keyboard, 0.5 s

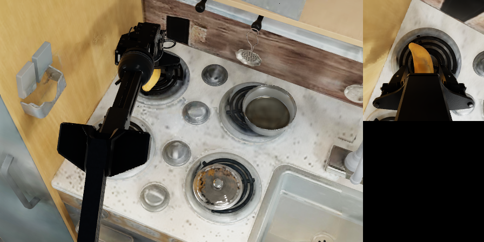R -54 833 607, 0 97 26, 100 0 3, 52. Camera 864, 0 86 52, 100 0 0

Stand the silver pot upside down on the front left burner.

> r6 s2 i1
